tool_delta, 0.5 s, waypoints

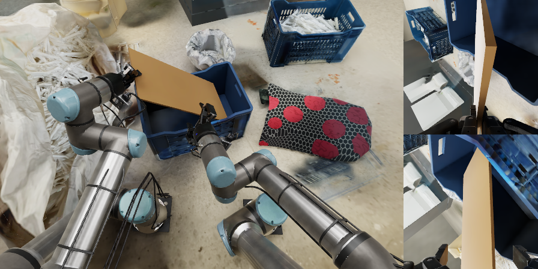R -34 686 466, -27 37 89, -54 71 -46, 87. L -241 588 571, 36 47 80, -61 77 -18, 8. Camera 1038, -1 88 48, 100 2 0

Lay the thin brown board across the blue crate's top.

R506511514510492501488 L500499500500500500493
